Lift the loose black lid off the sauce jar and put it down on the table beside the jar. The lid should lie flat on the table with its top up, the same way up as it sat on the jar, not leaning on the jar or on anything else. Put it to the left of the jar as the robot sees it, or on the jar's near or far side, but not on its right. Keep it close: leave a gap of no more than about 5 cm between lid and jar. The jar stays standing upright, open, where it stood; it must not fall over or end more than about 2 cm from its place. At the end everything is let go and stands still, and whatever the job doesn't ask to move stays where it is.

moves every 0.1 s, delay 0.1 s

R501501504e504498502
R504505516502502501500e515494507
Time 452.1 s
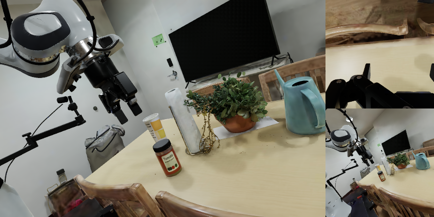C512 R469528378515598485436522574088e362425329

R508511535504505501500e532488515
R512519557507509502500e552483526
R514529577508512504500e570481540
R514541592508514506500e584483555
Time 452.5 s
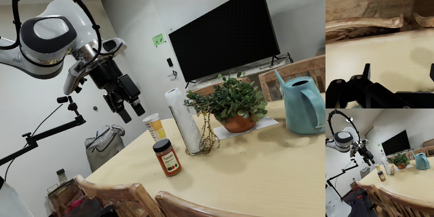C512 R470531386515598489439518577088e369423332

R511553601508517508500e592489568
R507563604508518509500e593499578
R501571602506519509500e588510582
R496573594505519509500e578519581
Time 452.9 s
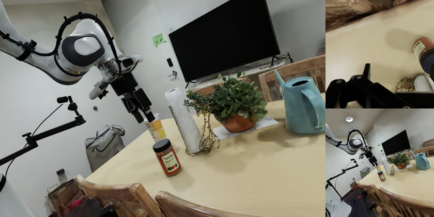C512 R471544414509599496450508586088e390420346

R492569582504518508500e566525574
R492559565503515507500e550526562
R496542545502512505500e533521545
R502523525501508503500e519514526
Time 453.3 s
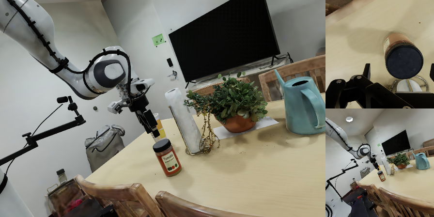C512 R467564437501600500463501593088e408425365

R506509513501505501500
R507500506501504500500
R505497503501503500500
R503498502
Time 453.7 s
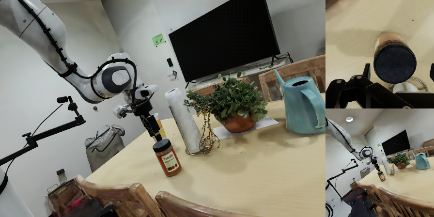C512 R467568441500600500467500594088e412428371

R502498502
R502499502
hold
hold
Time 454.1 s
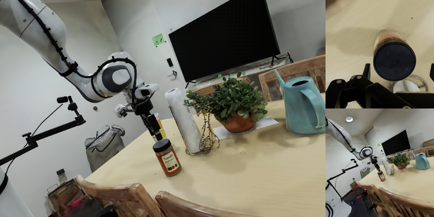C512 R468568441500600501468499595088e412428371

hold
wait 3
R501505498
R502509497
R503514497
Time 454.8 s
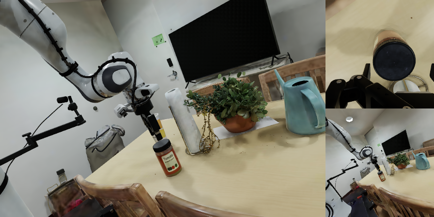C512 R468568441500600501469499595088e412428371

R503517498
R503515500
R503513501
R503511501
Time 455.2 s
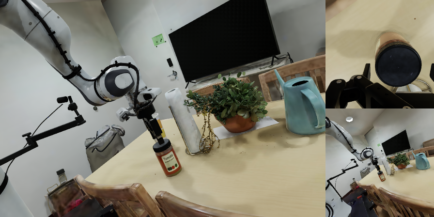C512 R468572440499600500470500595088e414429373

R503509501
R503509501
R503508501
R503507501
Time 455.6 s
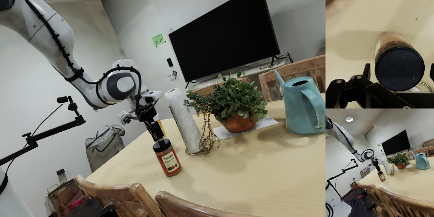C512 R468575440499600500470500595088e416430374

R502506501
R502504501
R502503501
R503502501
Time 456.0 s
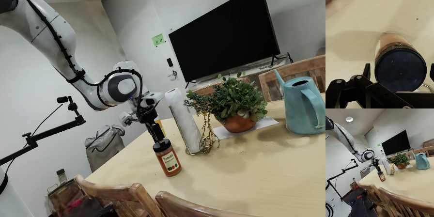C512 R468577440499600500470500595088e416431375

R503501501
R503501501
R502501501
R502501500500499499460
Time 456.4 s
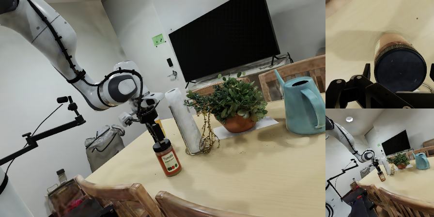C512 R469577441499600500470499595088e417431375

R501501500500499499460
R501500499500499499460
R501500499500499499460
R500501498500499500460
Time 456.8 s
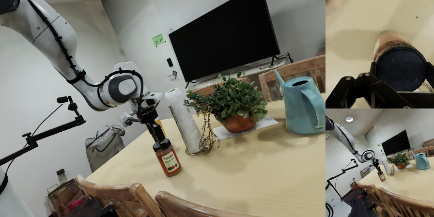C512 R469577441499600501469499595073e417431375

R500500498500499500460
R500500498500500500460
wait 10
R499497499
R499494499
R499488499
R499481499
R495471499
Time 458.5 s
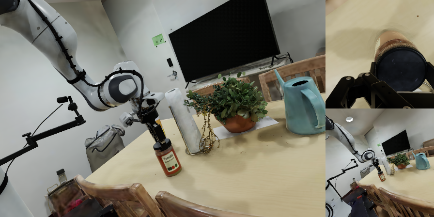C512 R470577441500600501469499595073e417431375

R491463498
R476465494
R462471491
R457479489
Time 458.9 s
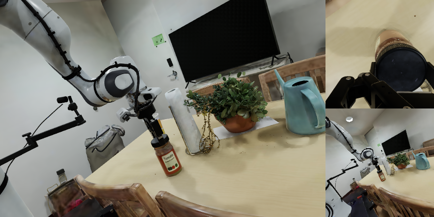C512 R468571440501600502469499595073e413428372

R451488488
R449493488
R454495490
R461507493
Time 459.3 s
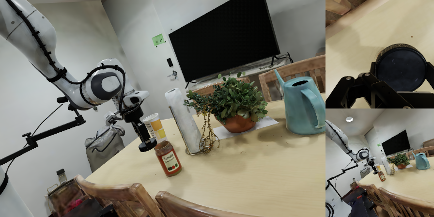C512 R456570437499600500467500594073e408425368

R468518495
R476521498
R485530501
R492537505
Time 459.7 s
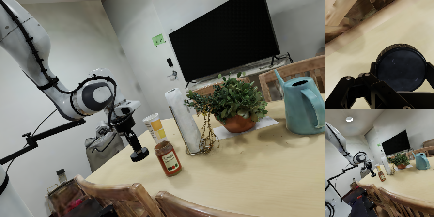C512 R446575434499600500467499595073e406425368

R497538507
R499543508
R501543508
R503541510
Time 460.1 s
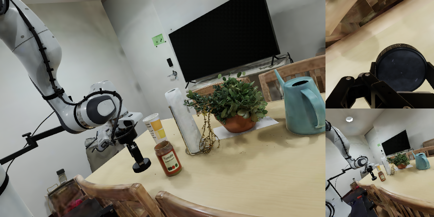C512 R444586432499600501467499595073e411429375

R504529511
R505525512
R505521513
R505520512
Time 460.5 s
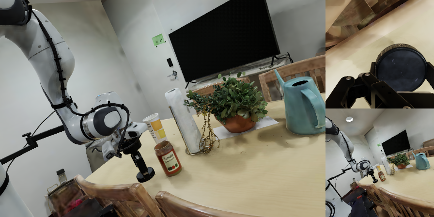C512 R444596432499600501468499595073e417435382

R505518511
R505514511
R505512510
R505510510
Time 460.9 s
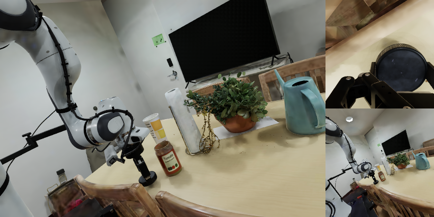C512 R444601432499600501468499595073e419438386

R505510510
R505510510
R505509510
R505509510
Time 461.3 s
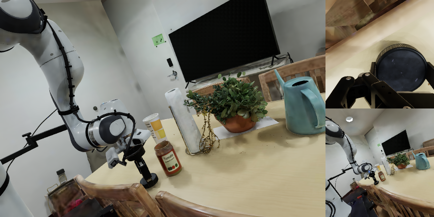C512 R444603433499600501468499595073e420440387

R505507510
R504505510
R504503509
R504501509
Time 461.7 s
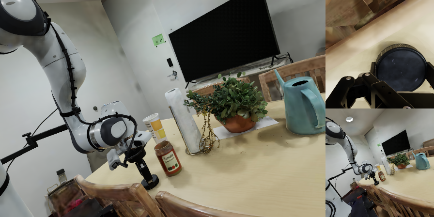C512 R444605433499600501468499595073e421441389

R505501509
R505501509
R504501508
R502501505
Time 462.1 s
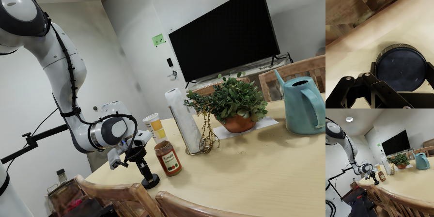C512 R445605434499600501469498595073e420441389

hold
hold
R500500498
R500499497
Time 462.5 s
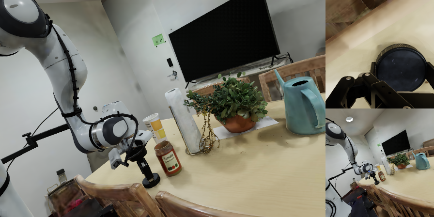C512 R445605436500600502469499595073e420442390

R499499498
R499499498
hold
hold
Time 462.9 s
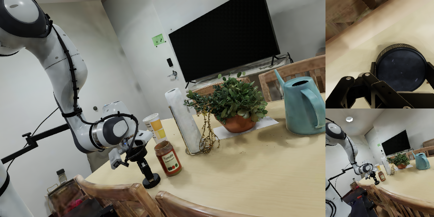C512 R445605435500600501469499595073e420442390

hold
hold
R499499499499499500515
R499498499500499500515
R499498499500500500515
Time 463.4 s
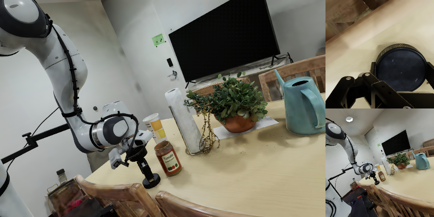C512 R445605435500600501469499595075e420442390

R500498500500500500509
R500488500
R500479500
R498458500
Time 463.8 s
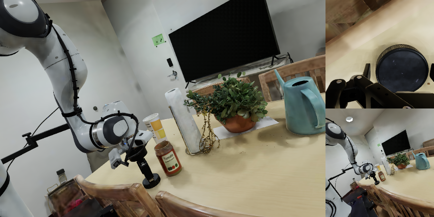C512 R445605435500600500469500595087e420441389

R495441499
R488428496
R484422493
R483433490
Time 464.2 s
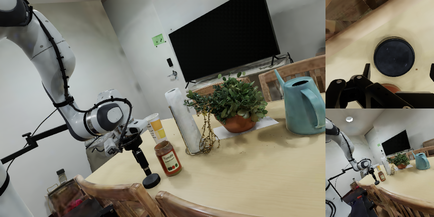C512 R445591436500600499468501595087e414433381

R483446489
R488467490
R492484492
R495494495
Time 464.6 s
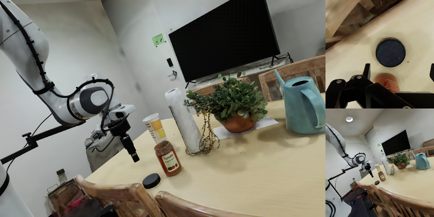C512 R441576435501600499469501595087e405425369

R497499497
R498500499
hold
hold
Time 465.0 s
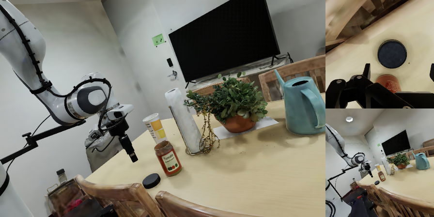C512 R440575434500600499469501595087e403424367

hold
hold
hold
hold
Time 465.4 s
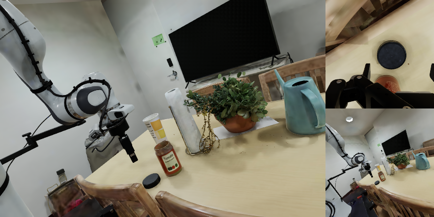C512 R440575434499600500469500595087e404424367

hold
hold
hold
hold
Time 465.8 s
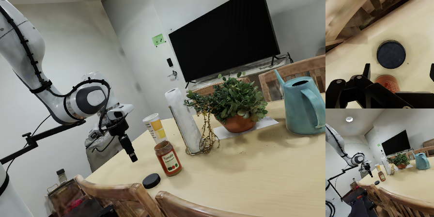C512 R440575434500600500469500595087e403424367

hold
hold
hold
hold
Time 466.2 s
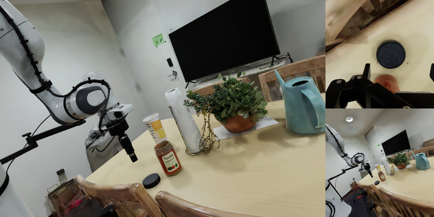C512 R440575434500600501469499595087e403424367

hold
hold
hold
hold
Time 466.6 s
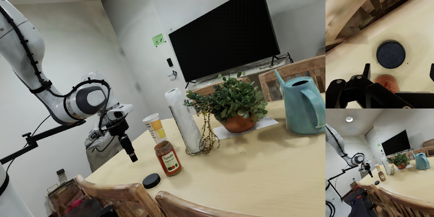C512 R440575434500600501469499595087e403424367

hold
hold
hold
hold
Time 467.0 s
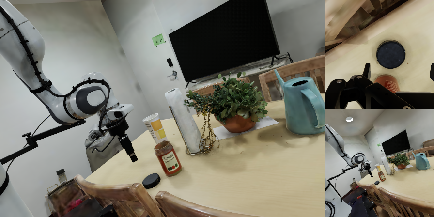C512 R440575434500600501469499595087e403424367

done
